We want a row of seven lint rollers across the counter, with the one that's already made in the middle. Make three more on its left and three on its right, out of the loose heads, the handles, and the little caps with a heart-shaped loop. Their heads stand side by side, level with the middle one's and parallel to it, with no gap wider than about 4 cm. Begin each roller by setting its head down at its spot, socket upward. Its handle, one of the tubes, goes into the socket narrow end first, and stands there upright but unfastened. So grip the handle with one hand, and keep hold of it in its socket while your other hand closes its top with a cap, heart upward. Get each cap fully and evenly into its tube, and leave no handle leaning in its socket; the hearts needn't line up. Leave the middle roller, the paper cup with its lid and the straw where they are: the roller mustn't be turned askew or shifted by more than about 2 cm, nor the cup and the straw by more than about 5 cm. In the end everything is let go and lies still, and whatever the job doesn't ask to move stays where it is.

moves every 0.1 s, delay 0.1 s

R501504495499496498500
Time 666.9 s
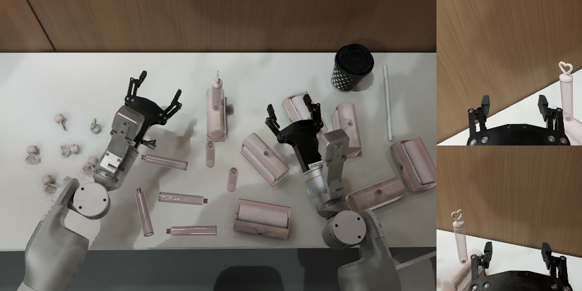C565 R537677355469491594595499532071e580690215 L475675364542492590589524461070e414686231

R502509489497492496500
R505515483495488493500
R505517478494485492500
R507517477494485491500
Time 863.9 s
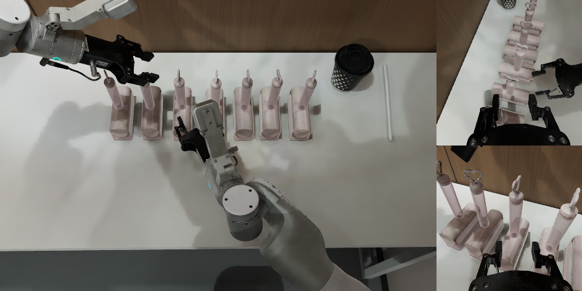C565 R489689353465534587592499538042e572684246 L471661363572566521527501404042e401614273

hold
hold
hold
hold
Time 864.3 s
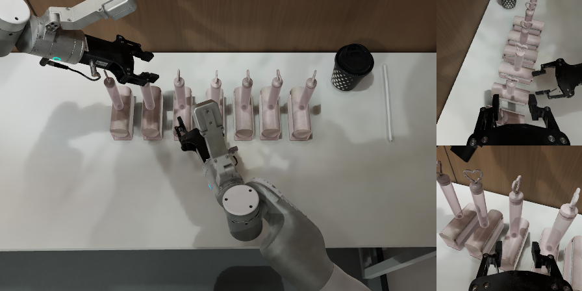C565 R489689353465534587592499538042e572684246 L471661363572566521527501404042e401614273

done
